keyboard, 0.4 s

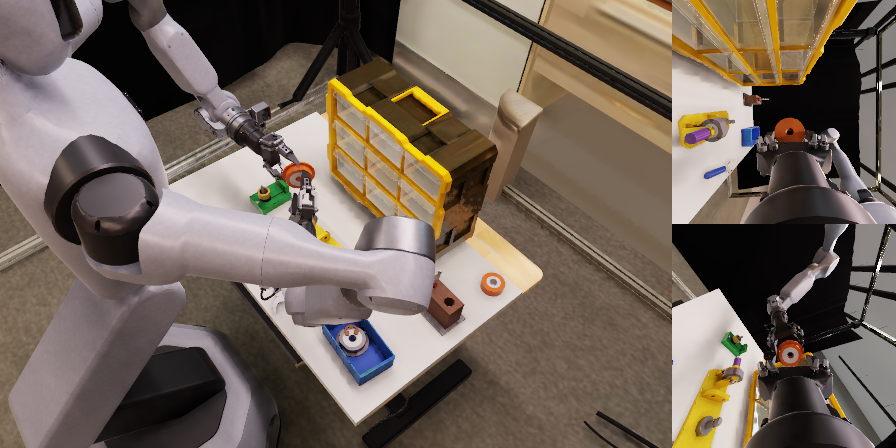R -81 896 830, -11 0 99, 30 -95 3, 73. L -85 897 861, 67 -1 -74, -1 -100 1, 72. Camera 1128, 0 78 63, 100 0 0

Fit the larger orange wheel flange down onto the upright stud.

R> a1 w10 L> x40
